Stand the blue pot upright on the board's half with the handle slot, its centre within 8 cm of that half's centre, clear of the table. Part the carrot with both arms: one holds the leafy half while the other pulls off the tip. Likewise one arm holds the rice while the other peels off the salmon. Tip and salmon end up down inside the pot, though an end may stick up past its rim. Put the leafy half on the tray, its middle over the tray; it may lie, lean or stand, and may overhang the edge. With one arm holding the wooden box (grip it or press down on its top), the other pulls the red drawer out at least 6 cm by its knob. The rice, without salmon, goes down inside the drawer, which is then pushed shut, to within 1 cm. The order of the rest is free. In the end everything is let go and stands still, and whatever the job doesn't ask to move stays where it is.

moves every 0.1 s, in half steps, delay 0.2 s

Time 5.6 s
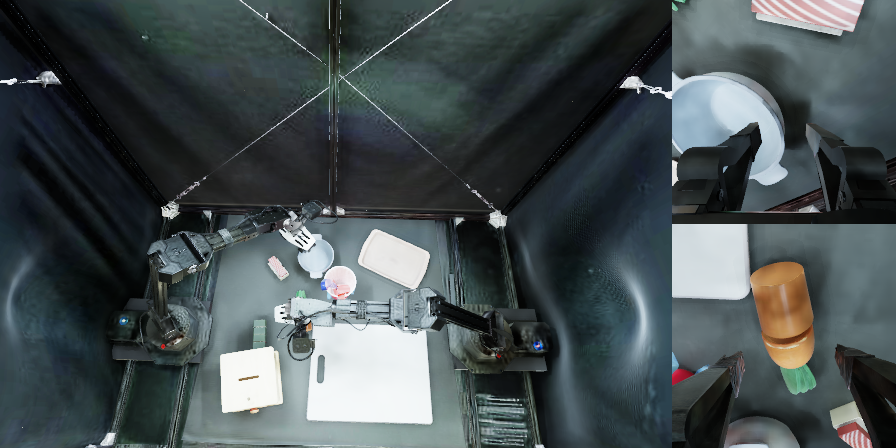C565 R476800312500599512400501495063 L475798369520598503429513569041

R500518504 L517490522505506496500
R500514504 L512488514503502495500
R501502503 L509480512506500494500
R501496503 L511474513506498494500
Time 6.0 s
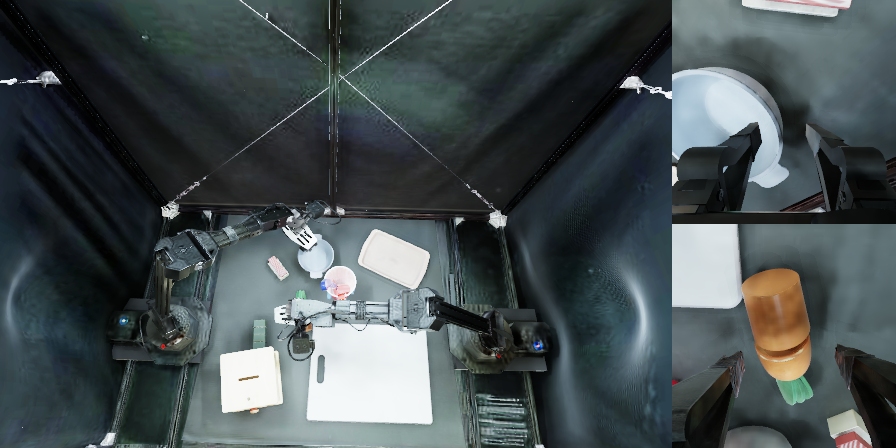C565 R475804312499599512400499494063 L476801371520598501432513573041

R501492503500500500460 L510472511504498493460
R501492503500500500460 L507472511504500493460
R501492503500500500460 L507472511503498495475
R498488503501500503463 L505474512505498496495
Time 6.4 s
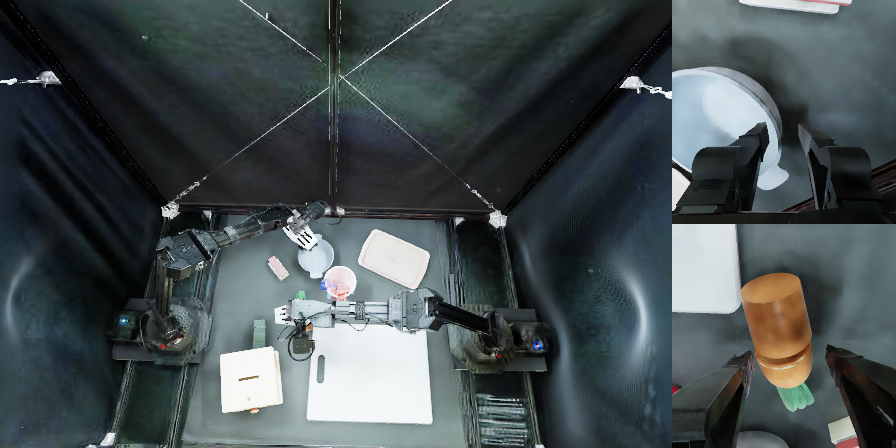C565 R476805312500599512400500494038 L477802371521598502433513573006

R498490503499500502463 L506470513506498494500
R498488503499500502463 L506470513506498494500
R498488503 L506472510505498496500
R498476503 L507458511505498496497
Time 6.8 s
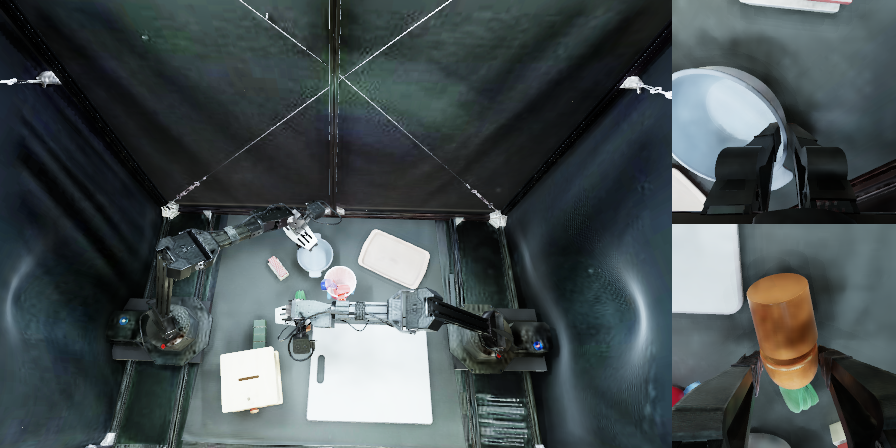C565 R476805312500599512400500494038 L477802371521598502433513573005

R498462503 L507444511503498495497
R498434503 L508418510504500493497
R492406505 L509392512505498491497
R490402506500500507490 L510390515508498491497
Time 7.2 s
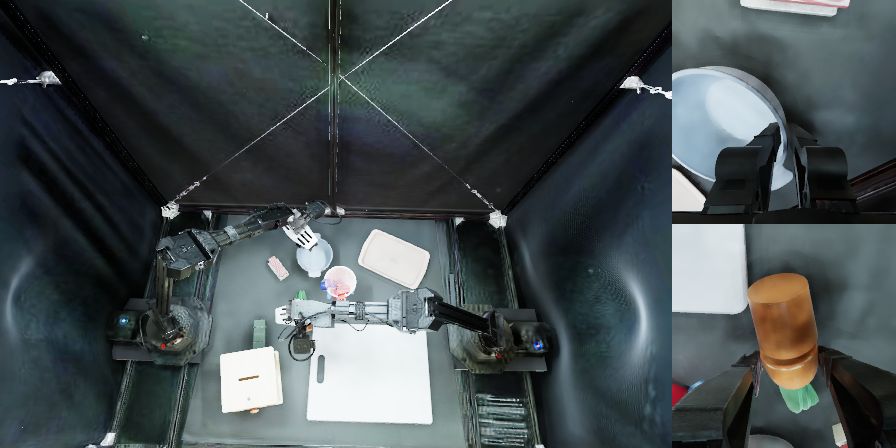C565 R477804312502599512400503494038 L476800371519598500433513573005

R488408505501500510490 L509400512508498491497
R489430503501500510490 L507426511508498491497
R491444504501500510490 L507442511507498492500
R490452506499500509490 L506450513507498492500
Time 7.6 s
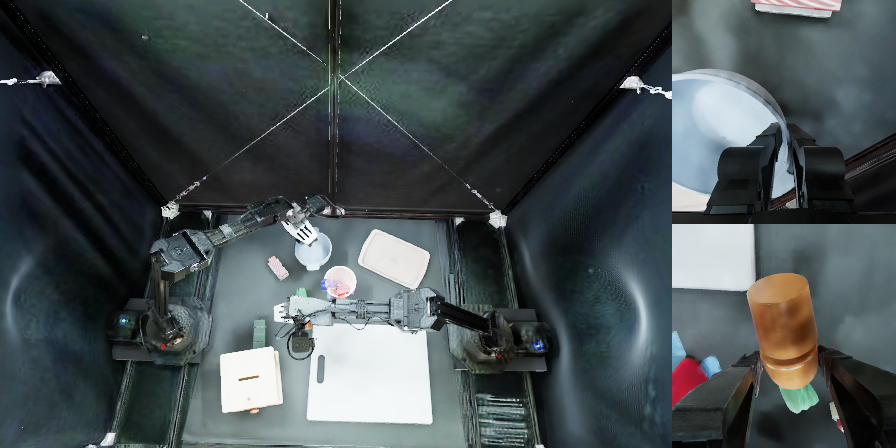C565 R477796312503599512400503495038 L476791371519598500433513573002

R491454504499500509490 L507454511507498492500
R491456504499500509490 L509452512508498491499
R491458504501500510490 L509452512508498491500
R491460504500500507490 L507454511508498491499
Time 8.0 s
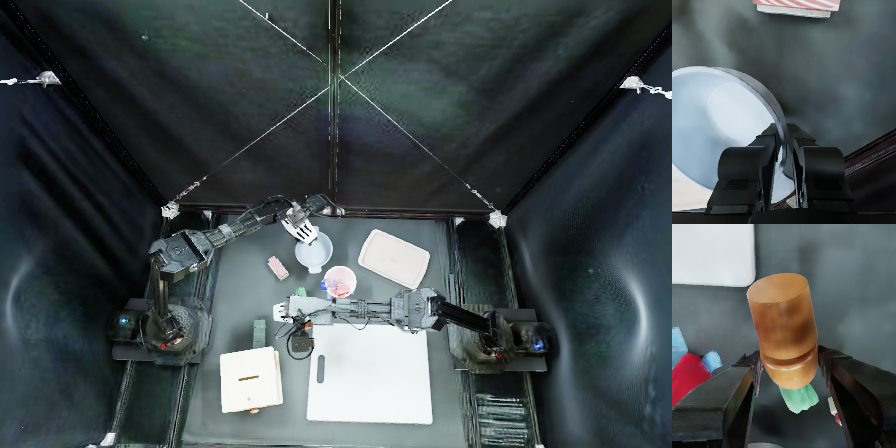C565 R477795312502599512400503495038 L476790371519598500433513573002

R492460505500500507490 L510454511508498491500
R491460504501500510490 L510454511508498491500
R491464504500500507490 L507456511507498492500
R494464506500500507490 L507454511507498492500
R494464503500500507490 L507454511507498492500
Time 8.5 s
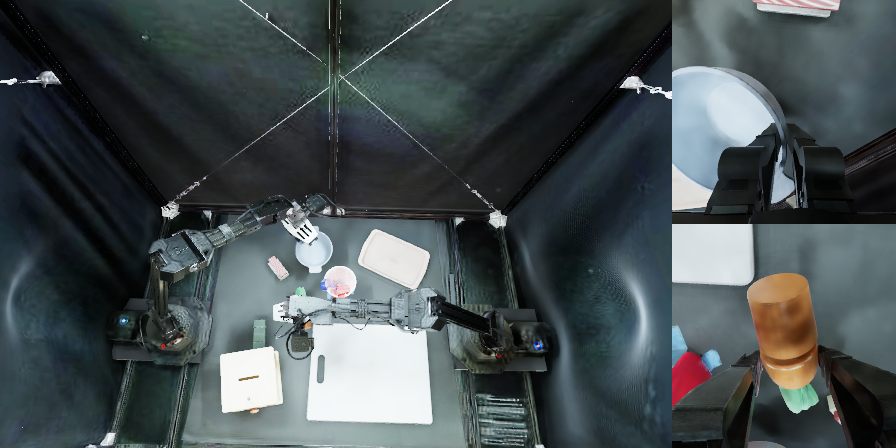C565 R476794312502599512400502495038 L476790371519598501433513573002

R494464503500500507490 L507454511508498491500
R494464503500500507490 L508454510506498490500
R494466503500500507490 L508456510505498491499
R494466503500500507490 L506456510507498492500
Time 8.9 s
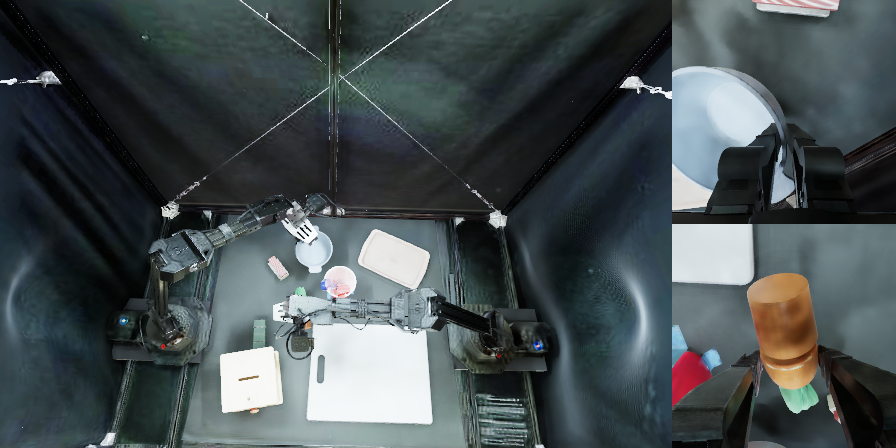C565 R476794312502599512400503495038 L477790371519598501433513573002

R494462503500500507490 L507456509507498492499
R494464503500500507490 L507454511507498492499
R494466503500500507490 L507456511508498491500
R492464505500500507490 L507456511508498491500
R492464502500500507490 L506456510507498492500
R494466503500500507490 L507456509505498491500
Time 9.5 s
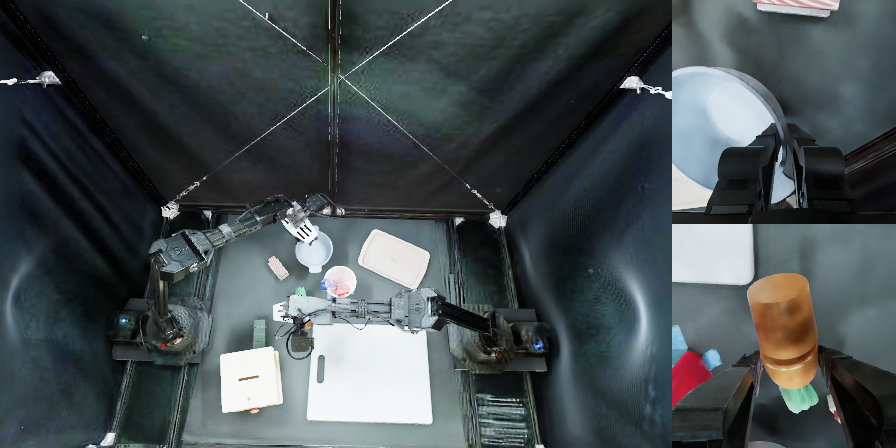C565 R476794312502599512400503495038 L477790371520598501433513573002

R491466504500500507490 L507456509505498491499
R492466505500500507490 L506456510507498492500
R491466504500500507490 L507456509507498492499
R492466505500500507490 L507456509507498492500
R494466503500500507490 L506456510507498492500
R501466491502508508490 L495450497505500491499
R510466478504514509490 L484446484504502493500
R533462448509532512490 L456434453503508495500
R550460418514542515490 L434428427503514495500
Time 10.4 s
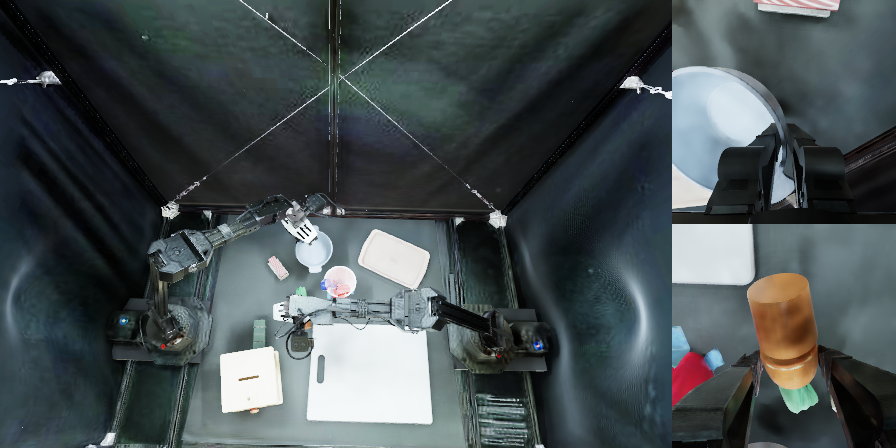C565 R478794312502599512400502500038 L475789370520598501433513573002

R566460400516548521490 L426420405500518496500
R573462395514548524490 L429420388500520496500
R584464405512548528490 L445426373499522495500
R589466415510548531490 L457432364498522496500
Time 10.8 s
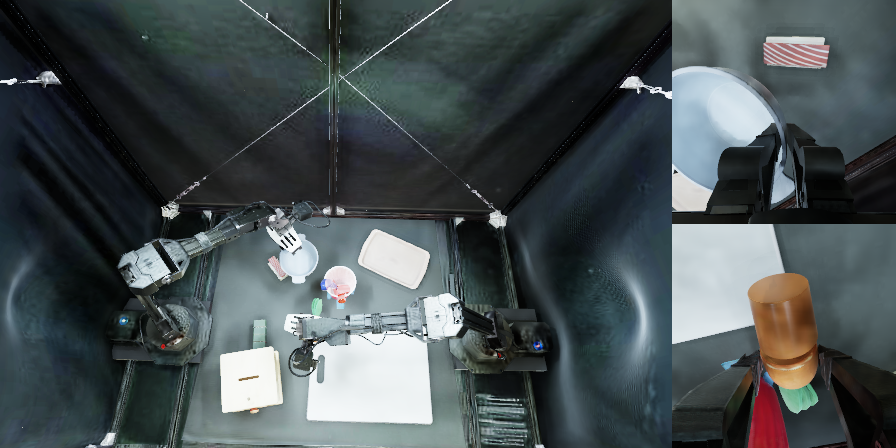C565 R489792297499598521405493532038 L463780356519598498440514578002

R595470421506546534490 L485444356498522496500
R597474425503544534490 L507454353498520496500
R602478433498542536490 L534466355498520496500
R606480437494540538490 L550474360498522496500
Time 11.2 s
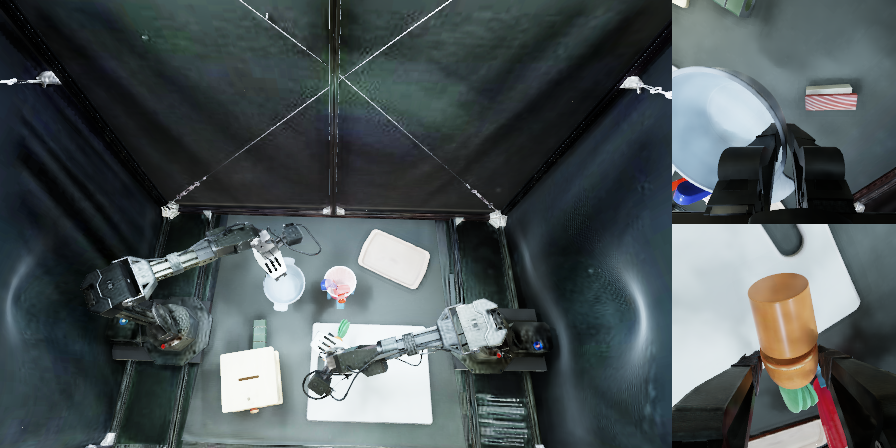C565 R505790283490596527423475559038 L459772332519598493450516585002

R610478447487538539490 L566480365498522496500
R612478452483538541490 L579480373499520495500
R612478455475536543490 L589482376499520495500
R614480456468532542490 L592480375497520494500
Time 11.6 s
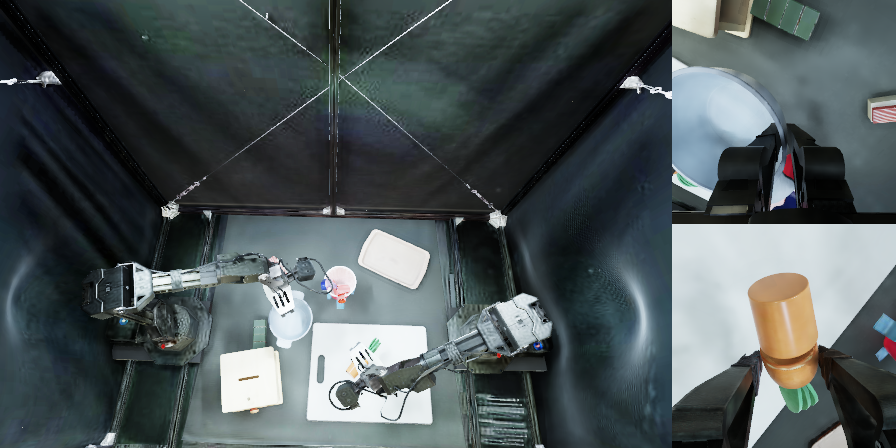C565 R525787273476594525451465580038 L469771308516598488460518590002

R604482457460528541490 L594488384497520494500
R596484459453528540490 L601494388497520494500
R557490466455532534490 L608512408497520494500
R524492475457536526490 L612528424495520492500
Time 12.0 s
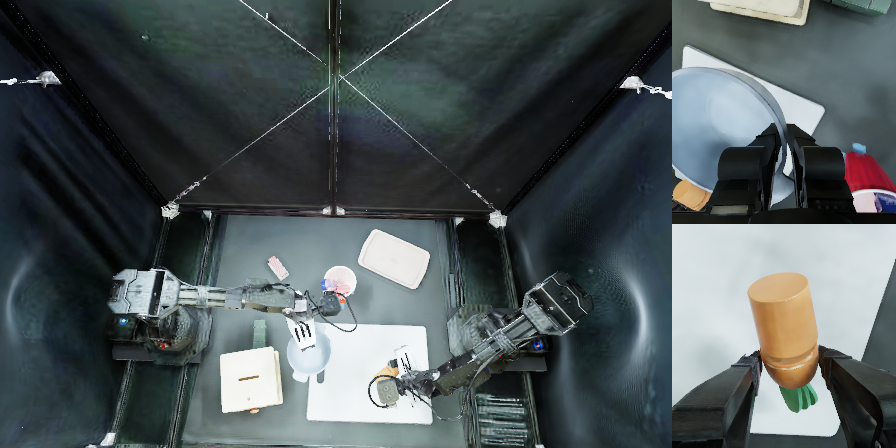C565 R544784265456589511479478595038 L485773288515598485472519594002

R498498487469532517490 L610544451495518492500
R486500496478526510490 L604550469495516492500
R488504500491512504490 L583550481496510491500
R495504501 L563544488497506489500
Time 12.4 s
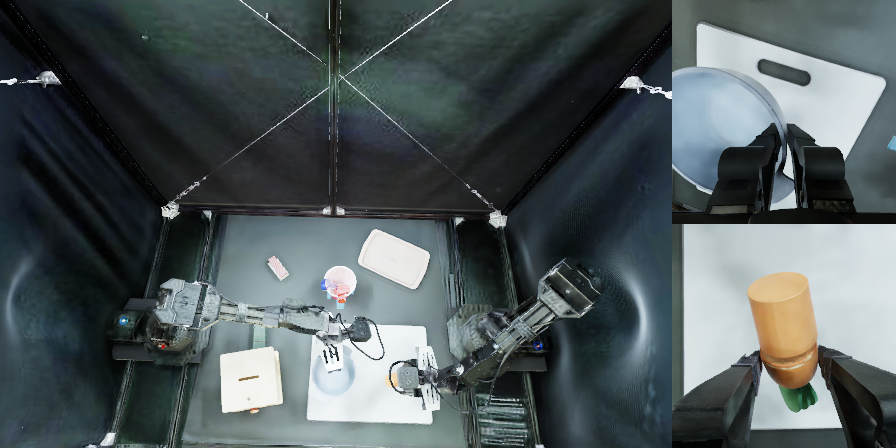C565 R546782262447585501501499600038 L502786278512598481482521596002

R498506503 L541532494499504490500
R500504504 L528520496499502490500
R500504504 L521500496498500492500
R500506504 L515490497498500492500
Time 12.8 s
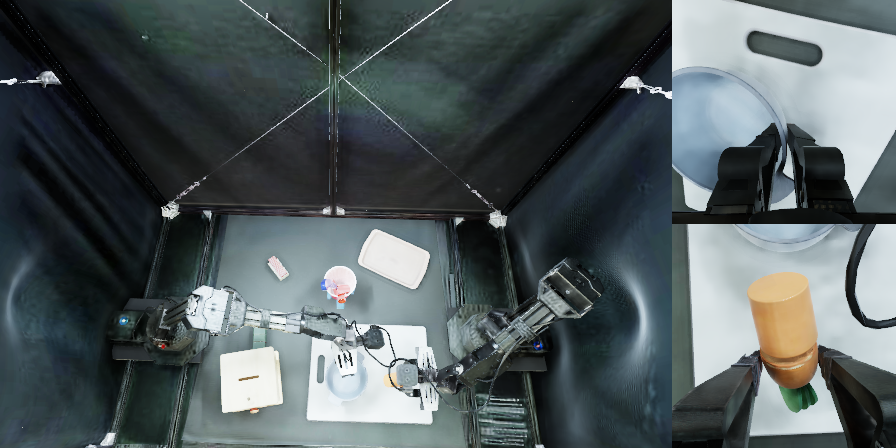C565 R545782261446584501503501600038 L508799277512597480485521597002

R500504504 L511478497498500492500
R500504504 L510472499500500493500
R500504504 L506470497500500493536
R499504502 L507470500499500495536
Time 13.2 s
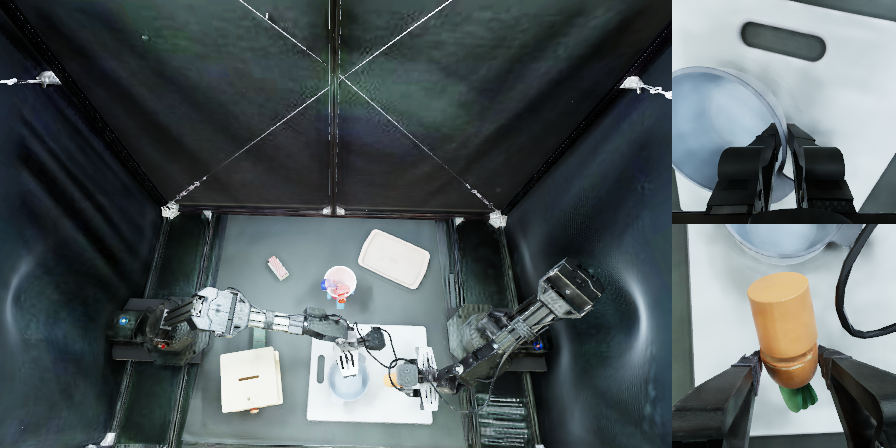C565 R545782262446584501503501600038 L509801276513597480486522597002

R499504502 L507470500499500495526
R500506504 L504472500500500496507
R500506504 L508470498500500493500
R501506503 L508470498500500493500
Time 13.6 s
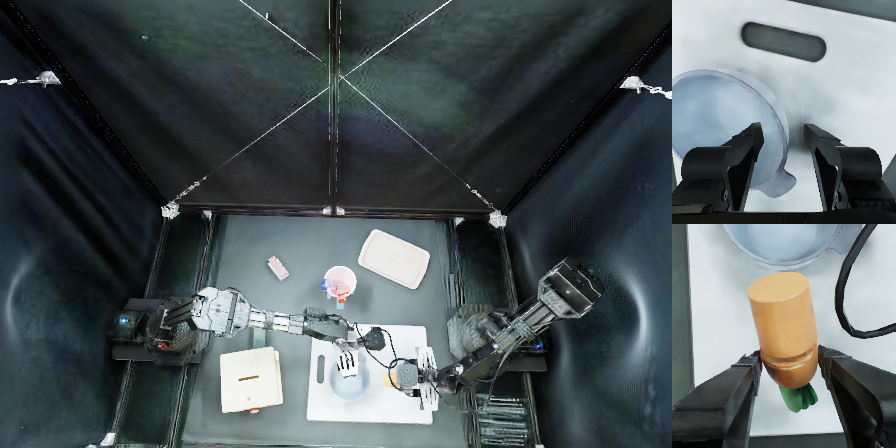C565 R545782262446584501503500600038 L509801276512597480486522597037

R499504502 L507470500499500495500
R499504502 L504458500
R501504503 L503446502500500493500
R501504503 L504416498502500489500
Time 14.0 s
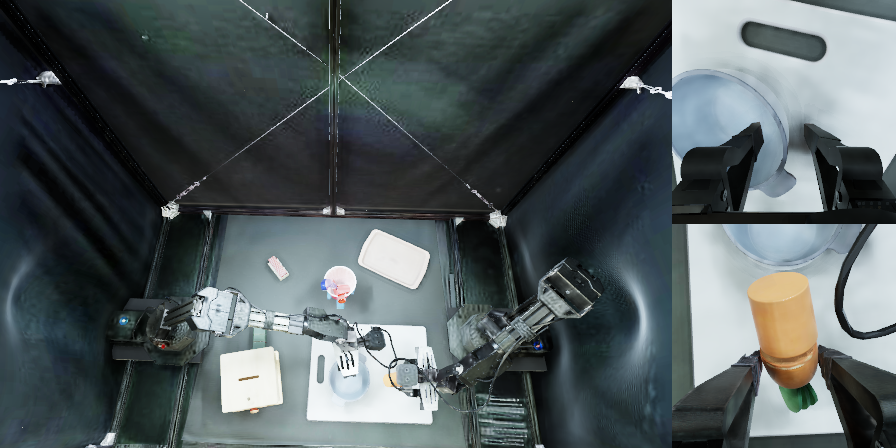C565 R545782262446584501503501600038 L509801276512597480486522597037

R499504502 L505386496504498486500
R499504502 L517372487516494472510
R501504503 L530370476528492461510
R501504503 L543380463534492446511
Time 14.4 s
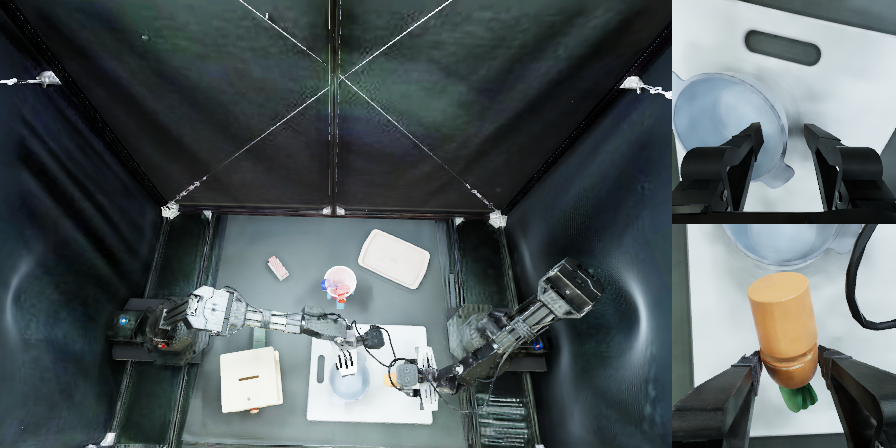C565 R545782262446584501503501600038 L508794278514598485483518597041

R499504502 L550386458537494436506
R499504502 L553392457533496429510
R501504503 L554394460529500427507
R499504502 L557392462520506426509
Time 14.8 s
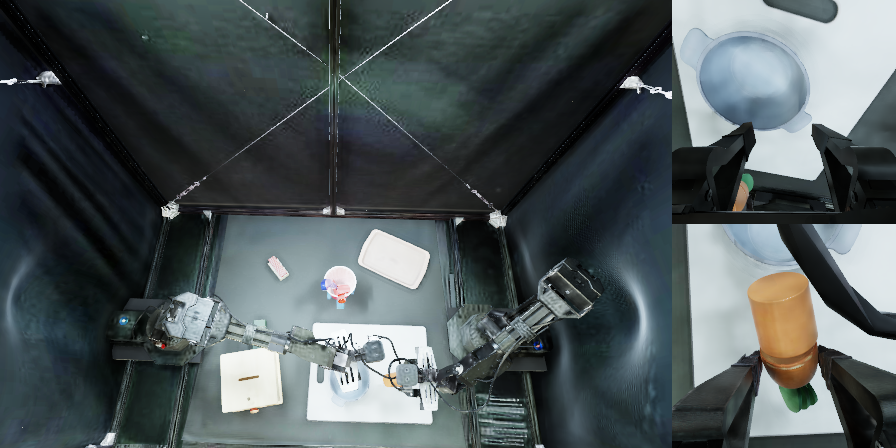C565 R545782262446584501503500600038 L515783272539592505480503598053

R501504503 L556392463514512429506
R501504503 L556404468505514440500
R499504502 L557414471503516451500
R499504502 L546432481501512466500
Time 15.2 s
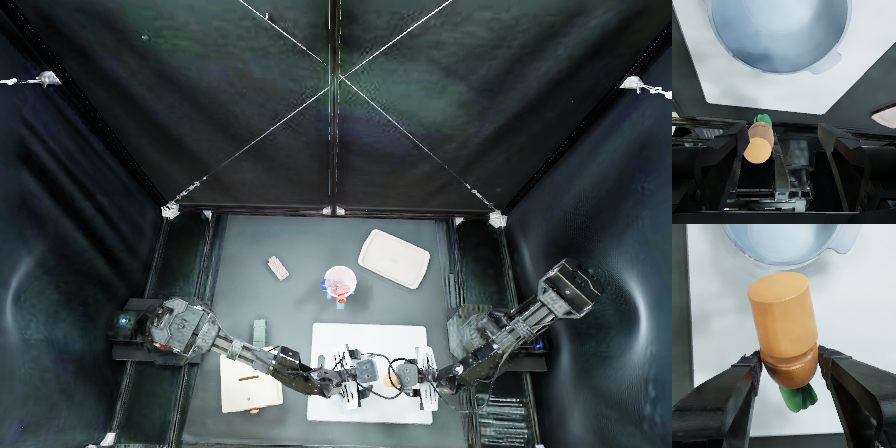C565 R545782262446584501503500600038 L526772266573567514482499598063

R499504502 L532456489500506479500
R499504502 L522462494500502488500
R501504503 L514456499499500490500
L509454501499500490500
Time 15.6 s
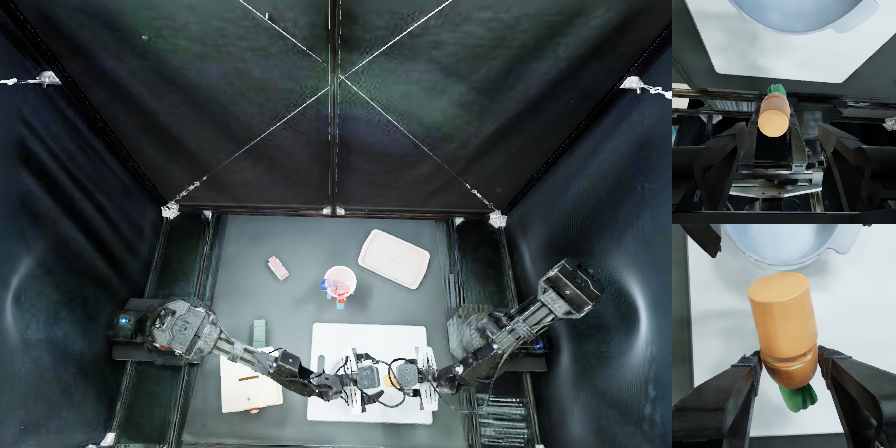C565 R545782262446584501503500600038 L531770263580559511487500599063

L506454501499500490500
L505454499498500492500
L506456501498500492500
L506454501496500491500
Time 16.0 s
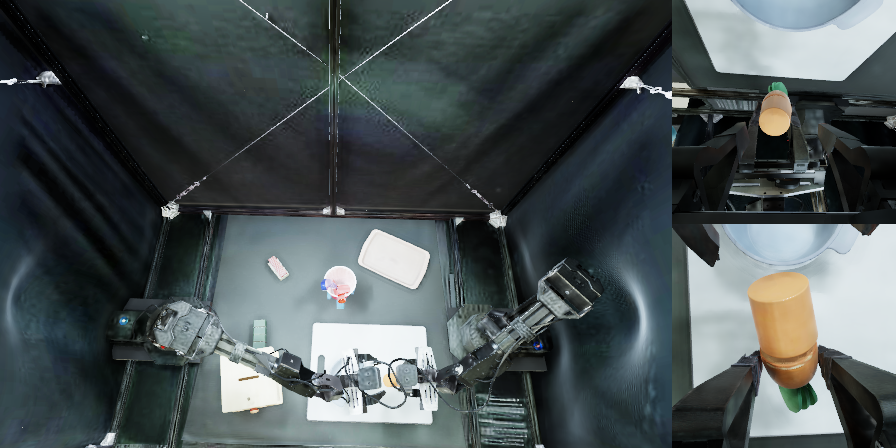C565 R545782262446584501502500600038 L532769263580558511487499599063

L507454500496500491500
L505454499498500492500
L504456500498498492500
L504454500499498490500
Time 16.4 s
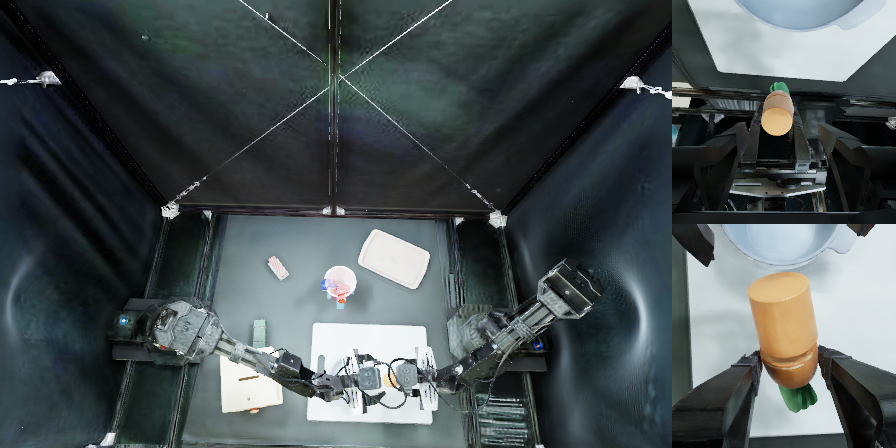C565 R545782262446584501503500600038 L532769263581558510488500599063

L506454501499500490500
L506454501498500492500
L506454501498500492500
L504456500498500492500
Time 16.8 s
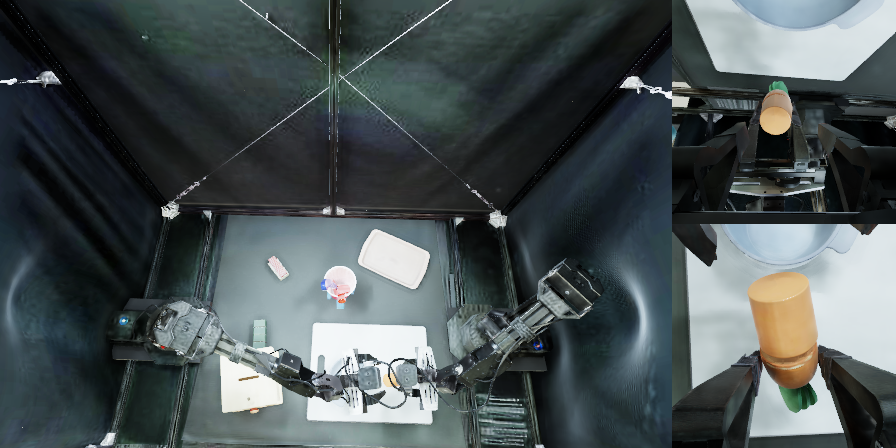C565 R545782262446584501503500600038 L532769263581558511487500599063

L506454501498500492500
L506454501498498492500
L505454499498500492500
L505454499499500490500
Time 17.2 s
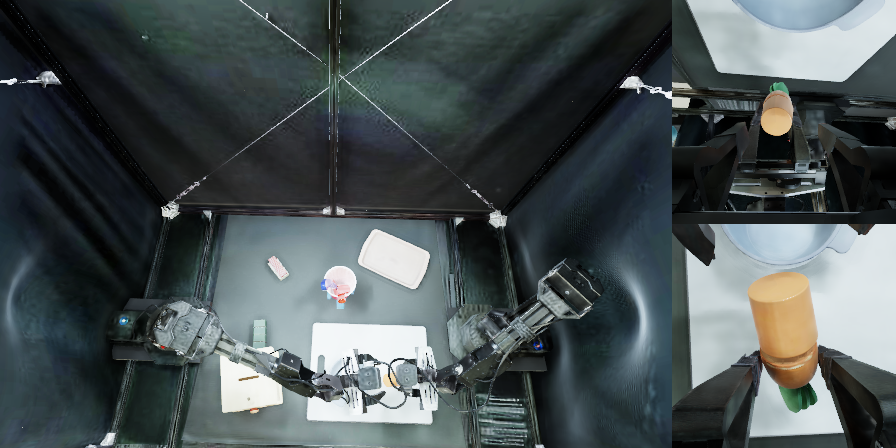C565 R545782262446584501503500600038 L532769263580559510487500599063

L506454501499500490500
L504456500496500491500
L505456503496498491500
L504458500498498492500
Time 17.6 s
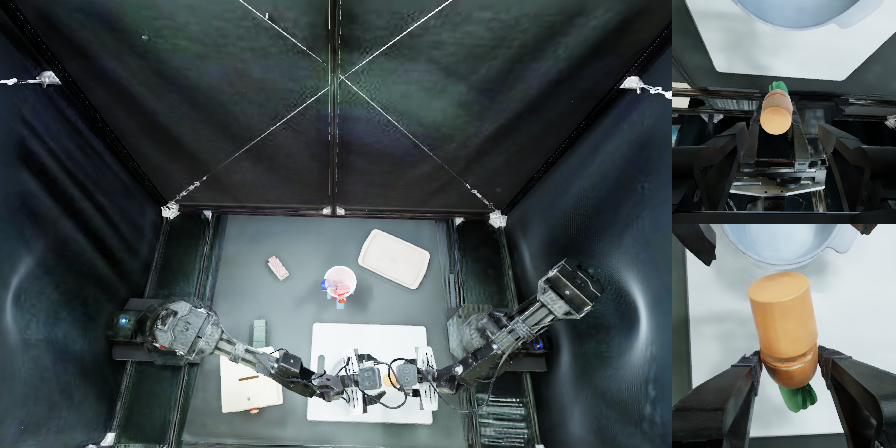C565 R545782262446584501503500600038 L532769263581558510488499599063

L503458499498500492500
L503458502498500492500
L504458500498500492500
L503456502498500492500
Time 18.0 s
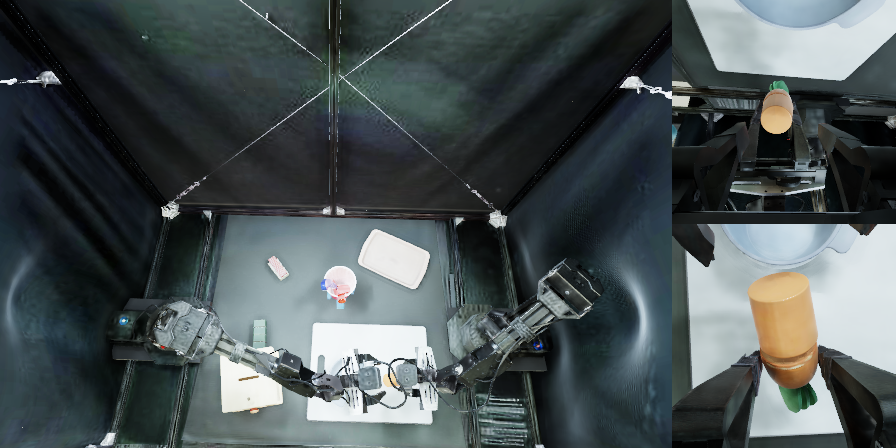C565 R545782262446584501503500600038 L532769263581558510488500599063

L503458499500500493500
L508464498500498493500
L514464496500498493500
L526470495500498493500
L535472492500498493500
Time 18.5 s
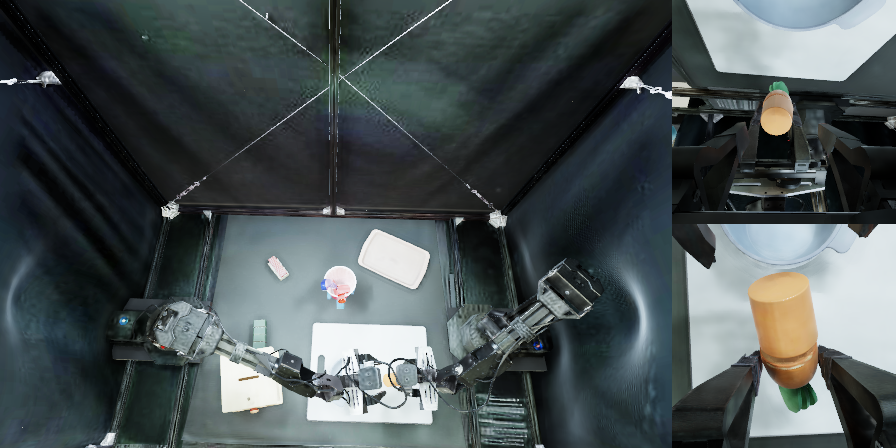C565 R545782262446584501503500600038 L533770263580558511487499599063

L535476495498498492500
L535472500498498492500
L531468499498500492500
L525462505498498492500
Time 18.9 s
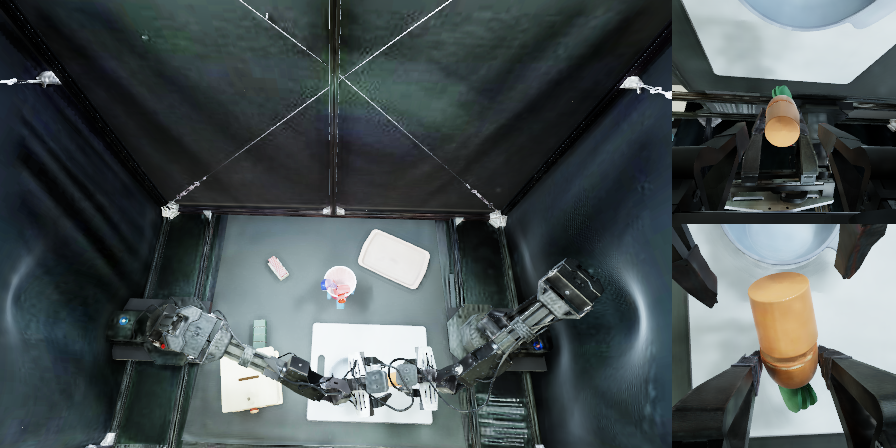C565 R545782262446584501503500600038 L537774261580559512487499599063

L518456508497498489500
L512452507497498489500
L511450504497498489460
L509452505498498492460
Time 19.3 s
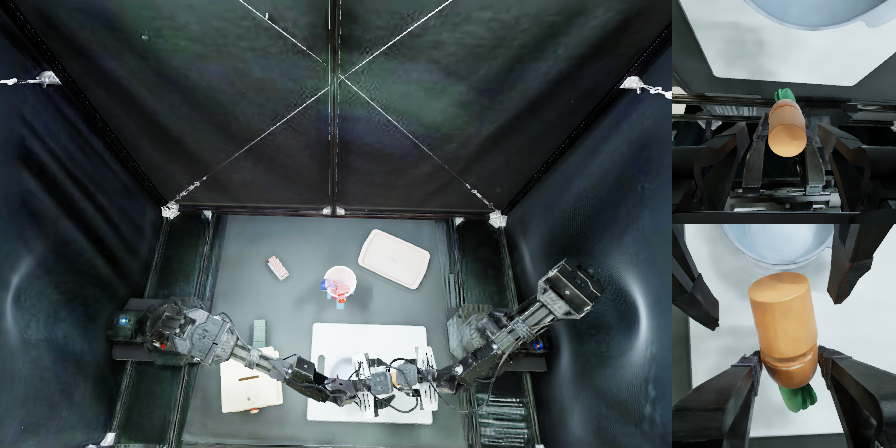C565 R545782262446584501503500600038 L539775261580559511487499599063

L509452505498498492460
L508452502498500492468
L507452500498500492468
L506450501499500490468
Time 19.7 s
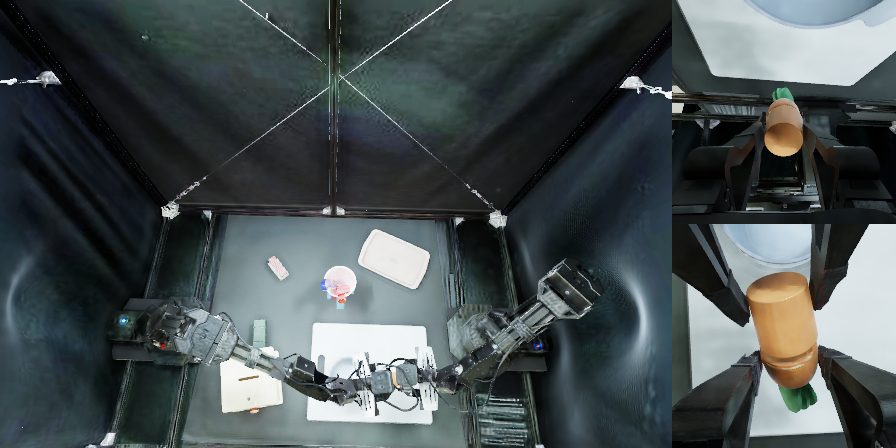C565 R545783262446584501503500600038 L539775262580559512486499599034

L504448500497498489490
L500448500498500492490
L491438499499500490490
L480434498498500492490
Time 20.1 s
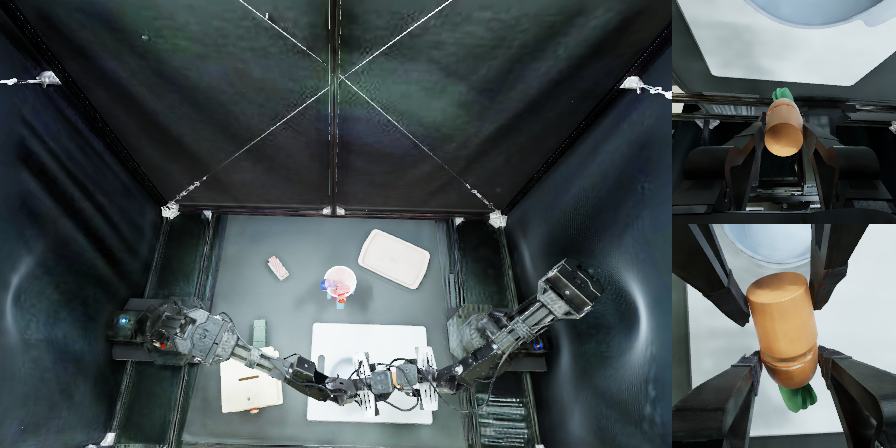C565 R545783262446584502503500600038 L539775262580559512486499599034

L469424498498500492490
R502502497 L459416495496500491490
R502500497 L463418492496500491490
L470420492497500489490
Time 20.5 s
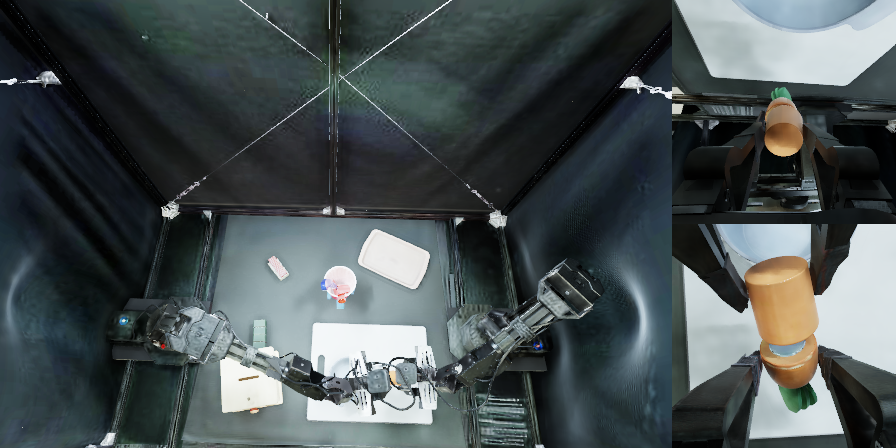C565 R545782263446584502503500600038 L535773262579559513486498599034

L481432493497500489490
L491438495497500489490
L495444497498500492490
L496444495496500491490
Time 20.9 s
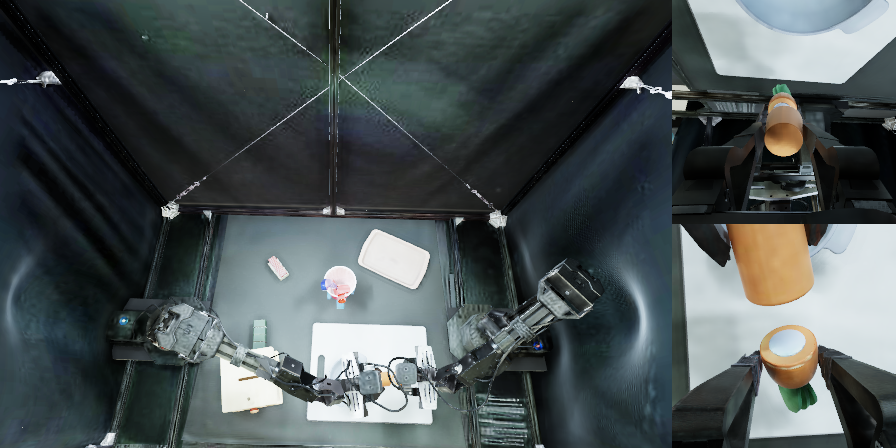C565 R545782263446584502504500600038 L532770262580559513486498599034

L499442495497500489490
L498444496497502489490
L499442495497502489490
L498444496498500492490
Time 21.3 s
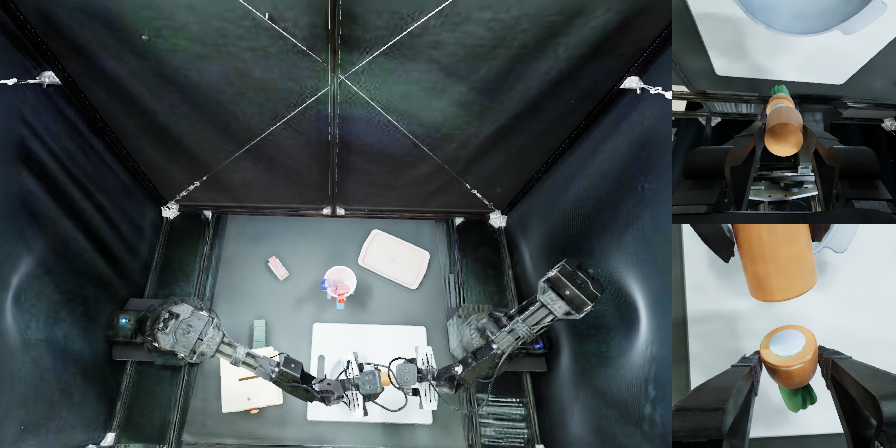C565 R545782262446584502503500600038 L532770262580559513485498599034

L499442495496500491490
L500442496497500489490
L500440496497502489490
L500440496497502489490
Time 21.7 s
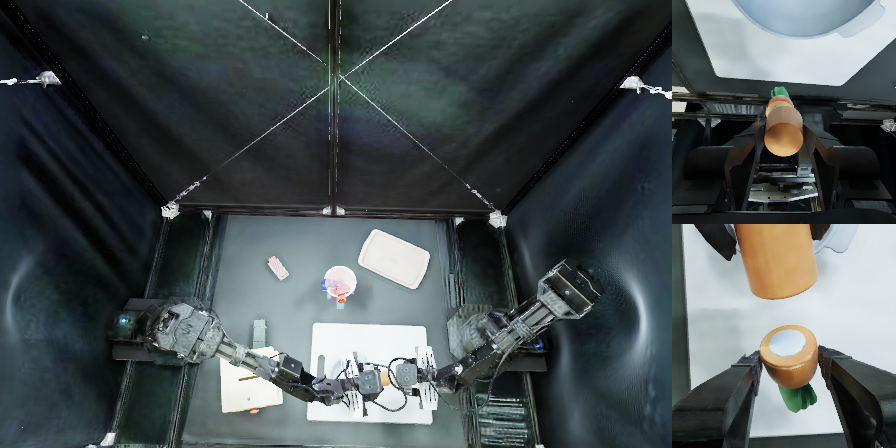C565 R545782262446584502503500600038 L531771262579560513485498599034

L500440493497502489490
L499440495497500489490
L499440497497500489490
L499442497497500489490
L500440496497502489490
L500440496497502489490
L500442496496500491490
L499442497496500491490
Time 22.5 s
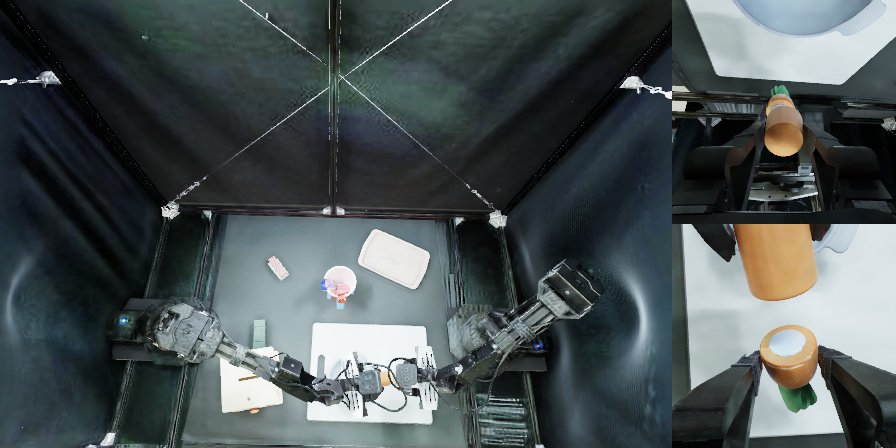C565 R545782262446584502503500600038 L532770262580559513486498599034

L499442497497500489490
L499440495497502489490
L500440496497502489490
L500440496497500489490
